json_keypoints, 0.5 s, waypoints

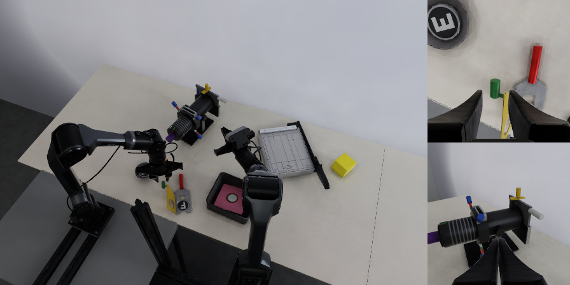R 418 -53 194, 61 78 -14, 79 -61 1, 0. L 204 113 90, 0 0 -100, 48 -88 0, 29. Camera -275 -278 1154, 54 21 -82, 36 -93 0
{"right": {"points": [344.9, -146.9, 211.2, 409.6, -46.8, 194.2, 425.4, -59.0, 194.4]}, "left": {"points": [204.3, 112.2, 210.1, 215.7, 91.2, 90.0, 192.4, 134.1, 90.3]}}

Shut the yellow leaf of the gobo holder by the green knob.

{"right": {"points": [344.9, -147.0, 211.4, 409.7, -47.0, 194.3, 425.6, -59.2, 194.5]}, "left": {"points": [204.7, 114.6, 169.8, 216.9, 92.0, 50.1, 194.1, 134.9, 49.5]}}
